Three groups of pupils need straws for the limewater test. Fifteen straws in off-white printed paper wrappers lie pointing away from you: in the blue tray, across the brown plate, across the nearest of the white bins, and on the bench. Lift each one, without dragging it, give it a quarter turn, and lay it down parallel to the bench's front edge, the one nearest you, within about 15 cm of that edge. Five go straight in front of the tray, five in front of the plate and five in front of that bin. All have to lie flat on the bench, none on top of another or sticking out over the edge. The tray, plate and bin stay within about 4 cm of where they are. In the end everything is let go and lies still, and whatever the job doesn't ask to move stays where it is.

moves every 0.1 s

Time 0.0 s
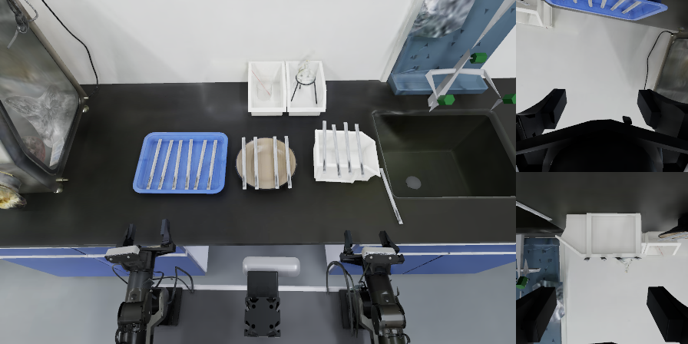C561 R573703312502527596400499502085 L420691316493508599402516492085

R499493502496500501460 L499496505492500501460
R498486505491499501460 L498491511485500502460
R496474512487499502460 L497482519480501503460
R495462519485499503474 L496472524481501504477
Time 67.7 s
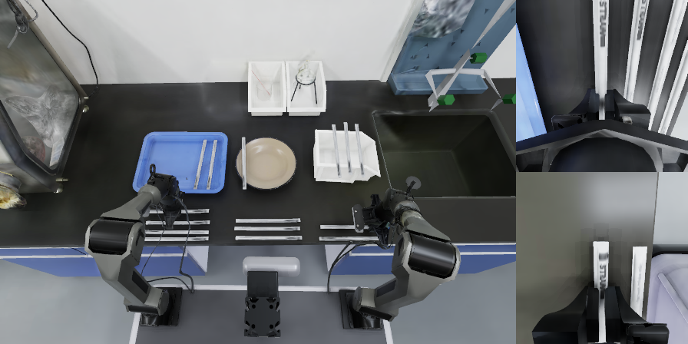C561 R592736327501600502500502400004 L425735341492600501501501400005

R499508497 L499508495497501501495
R499505498 L500504497
R500502499 L500501498
hold
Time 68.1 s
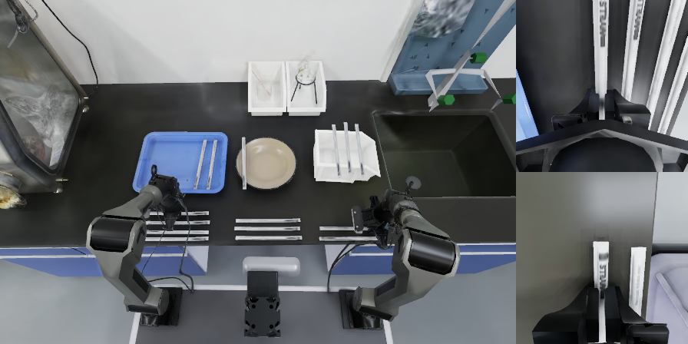C561 R591737327500600500500500400004 L424737340491600499501500400005

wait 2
R500499499500500500514 L500499500500500500514
R500499499500500500510 L500498500500500500509
R499489500501503501506 L501489500500502500505
R499480500502506502500 L501480500501505501500
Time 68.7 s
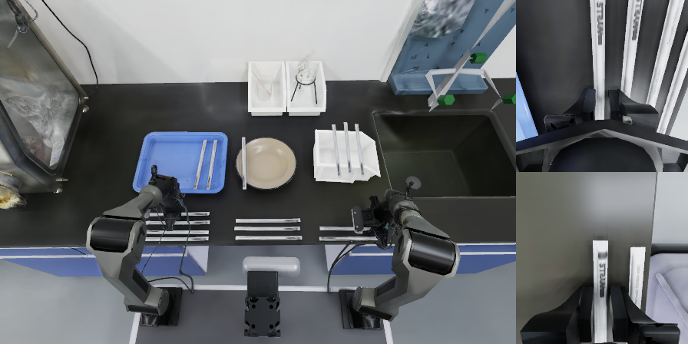C561 R591736327500600501500501400014 L424736340491600499500499400015

R497464504502511503500 L507469506502511501500
R496452509503516504500 L514463512502516502500
R493452518504519504510 L520466518503517502513
R490457523504519504510 L522472519503516502513
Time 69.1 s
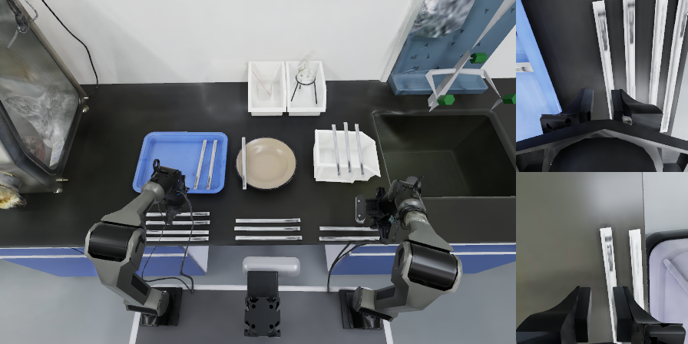C561 R590724330498600504485503401021 L430727344490599503484502401023

R489467521503516503505 L518479516502513502507
R487469523503515504500 L519482517502513502500
R486468526503516504500 L521484519502514502500
R487472525503514504500 L519486517502513502500
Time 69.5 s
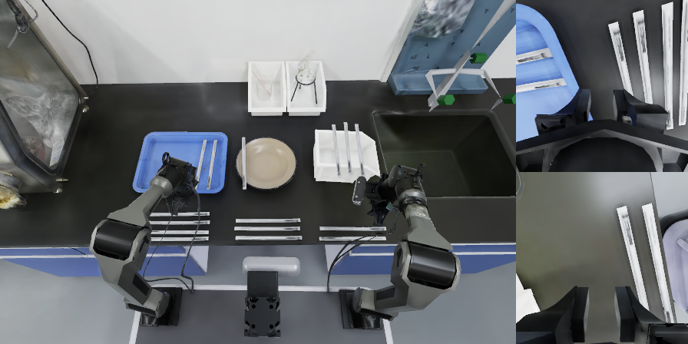C561 R587716337497600507472506404024 L436722349489599507472504404027

R486473527503515504500 L520486518502513502500
R485472529504516505500 L522486520502514502500
R486474526505514504500 L519487519502513502500
R485473528507514504500 L520486520503513502500
